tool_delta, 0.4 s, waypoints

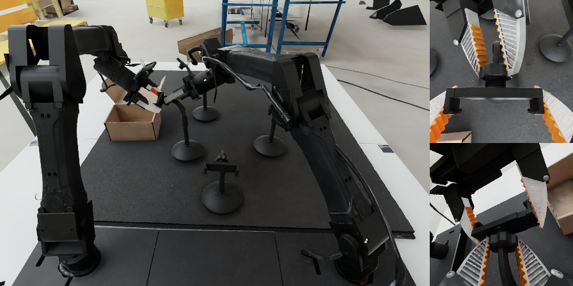R -136 354 615, -90 40 -20, 6 55 83, 27. L -169 362 615, 76 65 -5, -4 -3 -100, 73. Camera 561, 0 65 76, 100 0 0

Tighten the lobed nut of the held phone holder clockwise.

R498497499503500503488 L499499499500500503484
